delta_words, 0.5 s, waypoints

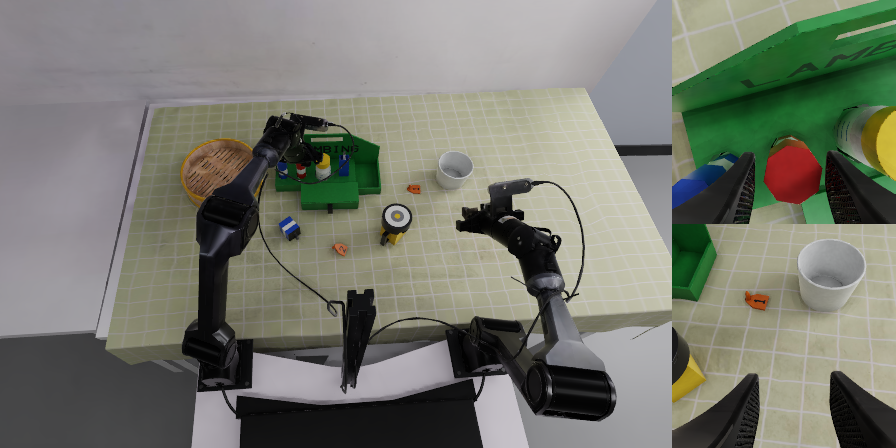R 318 803 479, -15 67 73, 98 0 20, 37. L -97 890 690, 8 93 36, 97 0 -23, 37. Camera 991, 0 88 48, 100 0 0

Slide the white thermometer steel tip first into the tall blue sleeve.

R right 0 tipaway 0 L right 12 up 49 near 20 tipaway 5 ccw 7 tipleft 2 close 1
